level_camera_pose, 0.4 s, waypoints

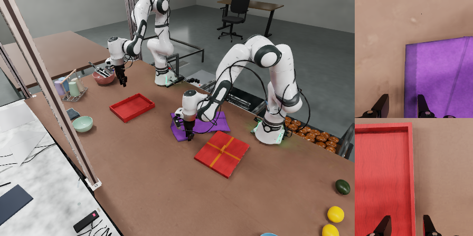R -428 792 1353, 0 100 0, -68 0 73, 41. L 73 946 921, 0 100 0, -29 0 96, 37. Camera 972, 0 64 76, 100 0 0
R393698588500600500432500573041 L518737480500600500471500596037

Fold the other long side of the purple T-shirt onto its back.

R393698588500600500432500573040 L517737480500600499471500596036
